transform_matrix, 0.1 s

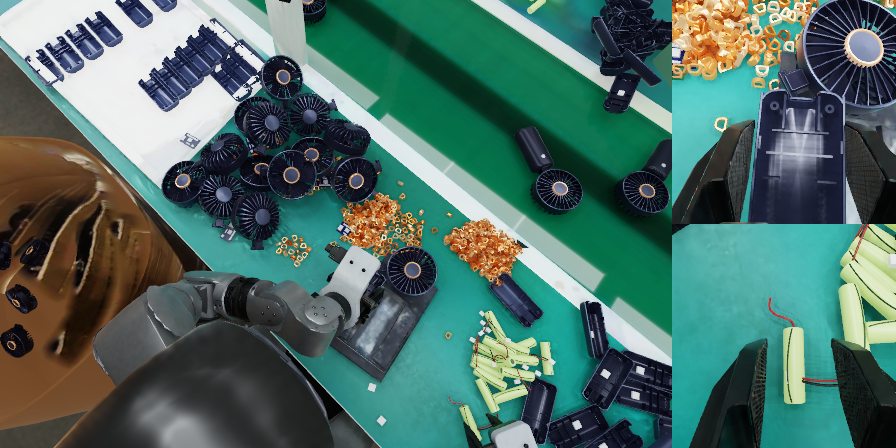R 202 -223 50, 30 59 -75, 89 -46 -1, 33. L 245 39 62, 68 0 -73, 15 -98 15, 44. Camera 117 -10 708, 23 23 -95, 70 -72 0
right matrix: 0.345 0.890 0.297 0.202 0.663 -0.455 0.595 -0.223 0.665 -0.008 -0.747 0.050; gripper: 0.033
left matrix: 0.715 0.154 0.682 0.245 0.213 -0.977 -0.003 0.039 0.666 0.147 -0.731 0.062; gripper: 0.044

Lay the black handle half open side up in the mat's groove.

right matrix: 0.345 0.890 0.298 0.202 0.663 -0.455 0.594 -0.223 0.665 -0.007 -0.747 0.051; gripper: 0.032
left matrix: 0.711 0.153 0.686 0.244 0.205 -0.979 0.006 0.022 0.672 0.136 -0.728 0.059; gripper: 0.000
